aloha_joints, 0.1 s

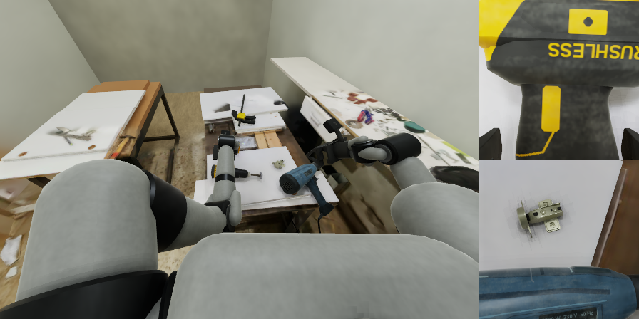R joints 13 49 24 -143 40 69 -22, 498 -251 242, 63 33 -70, 47 -88 1, 89. L joints -4 -20 2 -88 -27 64 -3, 627 137 78, 54 10 -84, 2 -99 -11, 60. Torso joints 633. Base. Camera 66 59 659, 68 -1 -73, 0 -100 1
[-0.067, -0.350, 0.037, -1.540, -0.478, 1.124, -0.059, 0.67, 0.225, 0.860, 0.416, -2.502, 0.699, 1.201, -0.384, 0.99, 0.633, 0.000, 0.000, 0.000]

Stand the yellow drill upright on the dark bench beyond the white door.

[-0.124, -0.283, -0.070, -1.553, -0.513, 1.200, -0.108, 0.22, 0.225, 0.860, 0.416, -2.502, 0.699, 1.201, -0.384, 0.99, 0.633, 0.000, 0.000, 0.000]
